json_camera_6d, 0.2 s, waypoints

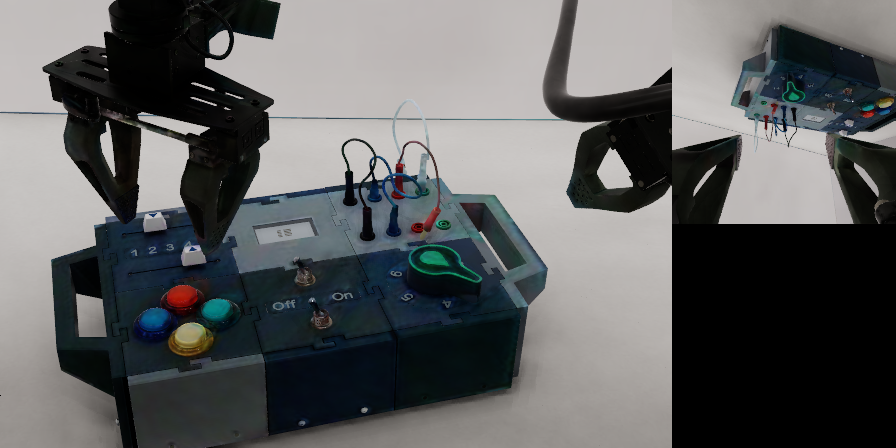R 182 -34 597, -38 37 85, -80 33 -50, 65. L -113 -3 648, -2 83 56, -85 -31 43, 64. Camera 557, 0 -83 -56
{"right": {"position": [0.182, -0.034, 0.597], "rotation": [0.464, 0.870, -0.166, -0.799, 0.331, -0.502], "gripper": 0.065}, "left": {"position": [-0.113, -0.003, 0.648], "rotation": [-0.531, 0.465, -0.709, -0.847, -0.306, 0.434], "gripper": 0.064}}

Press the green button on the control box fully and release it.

{"right": {"position": [0.182, -0.034, 0.597], "rotation": [0.464, 0.870, -0.166, -0.799, 0.330, -0.502], "gripper": 0.065}, "left": {"position": [-0.113, -0.004, 0.644], "rotation": [-0.528, 0.472, -0.706, -0.849, -0.306, 0.431], "gripper": 0.065}}
